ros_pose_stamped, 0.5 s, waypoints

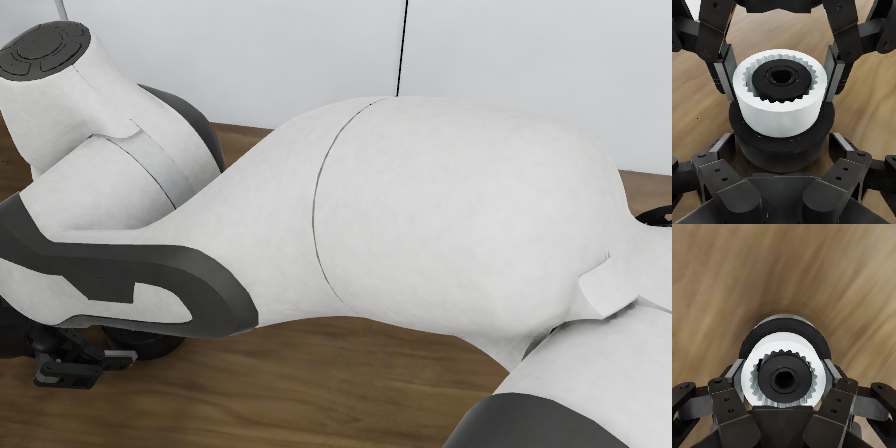R 454 278 66, 0 -1 -100, -87 -50 0, 65. L 436 305 23, 40 -68 -62, -86 -51 0, 82. Camera 53 23 793, 57 7 -82, 13 -99 0
right_pose: {position: {x: 0.4540, y: 0.2779, z: 0.0662}, orientation: {x: 0.866, y: -0.500, z: 0.003, w: 0.002}}
right_gripper: {position: 0.0647}
left_pose: {position: {x: 0.4363, y: 0.3052, z: 0.0227}, orientation: {x: 0.782, y: -0.444, z: 0.379, w: 0.219}}
left_gripper: {position: 0.0823}

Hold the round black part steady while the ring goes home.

right_pose: {position: {x: 0.4526, y: 0.2775, z: 0.0683}, orientation: {x: 0.866, y: -0.500, z: -0.001, w: 0.002}}
right_gripper: {position: 0.0848}
left_pose: {position: {x: 0.4366, y: 0.3057, z: 0.0227}, orientation: {x: 0.782, y: -0.446, z: 0.379, w: 0.218}}
left_gripper: {position: 0.0850}
